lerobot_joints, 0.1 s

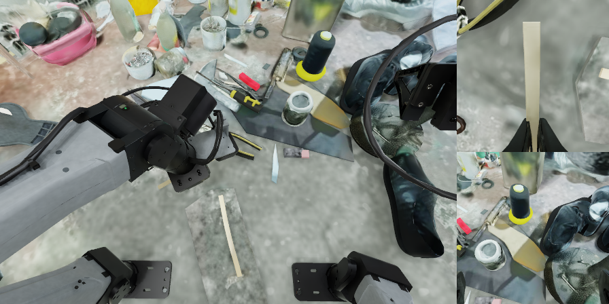R joints -18 51 66 -48 -14 -10, 273 -277 311, 85 -2 -52, -1 -100 2, 98. L joints -34 78 55 -54 0 29, 221 81 97, 19 -12 -97, -89 -45 -12, 8. Camera 56 4 551, 40 1 -92, 1 -100 -1
{"right_j1.pos": -18.4, "right_j2.pos": 50.8, "right_j3.pos": 65.7, "right_j4.pos": -47.7, "right_j5.pos": -14.3, "right_j6.pos": -10.4, "right_grip.pos": 100, "left_j1.pos": -34.1, "left_j2.pos": 77.5, "left_j3.pos": 54.9, "left_j4.pos": -54.4, "left_j5.pos": -0.3, "left_j6.pos": 29.5, "left_grip.pos": 8}

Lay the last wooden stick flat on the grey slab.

{"right_j1.pos": -18.4, "right_j2.pos": 50.8, "right_j3.pos": 65.7, "right_j4.pos": -47.7, "right_j5.pos": -14.3, "right_j6.pos": -10.4, "right_grip.pos": 100, "left_j1.pos": -39.6, "left_j2.pos": 73.0, "left_j3.pos": 51.9, "left_j4.pos": -56.3, "left_j5.pos": 1.4, "left_j6.pos": -3.3, "left_grip.pos": 3}
